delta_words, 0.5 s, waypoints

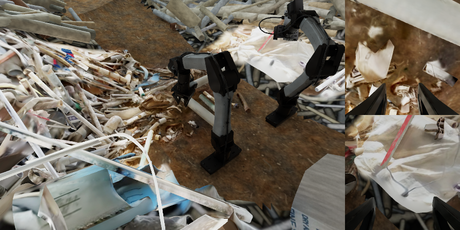R 585 552 1181, 9 71 70, 99 0 -13, 71. L 52 757 885, -1 100 3, 86 2 -51, 40. Camera 859, 0 69 72, 100 0 0

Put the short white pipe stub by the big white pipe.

R tipaway 0 open 1 L left 105 down 7 near 38 tipnear 2 cw 21 close 1
